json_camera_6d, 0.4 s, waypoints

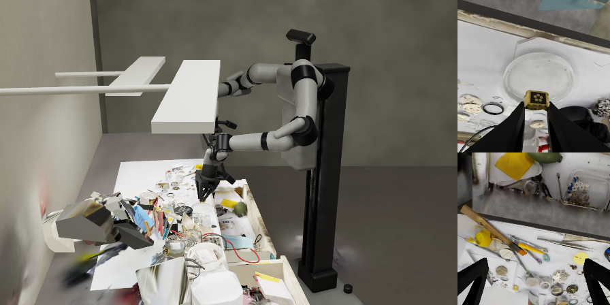R -71 -24 2097, 2 94 33, 32 31 -90, 89. L -101 169 1813, -27 94 22, 38 31 -87, 20. Camera 828, 0 -94 -34
{"right": {"position": [-0.071, -0.024, 2.097], "rotation": [0.947, -0.124, 0.297, 0.321, 0.307, -0.896], "gripper": 0.089}, "left": {"position": [-0.101, 0.169, 1.813], "rotation": [0.888, 0.148, 0.435, 0.375, 0.313, -0.872], "gripper": 0.020}}

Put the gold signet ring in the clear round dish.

{"right": {"position": [-0.071, -0.024, 2.097], "rotation": [0.947, -0.124, 0.297, 0.321, 0.307, -0.896], "gripper": 0.089}, "left": {"position": [-0.092, 0.178, 1.820], "rotation": [0.891, 0.138, 0.432, 0.373, 0.318, -0.871], "gripper": 0.000}}
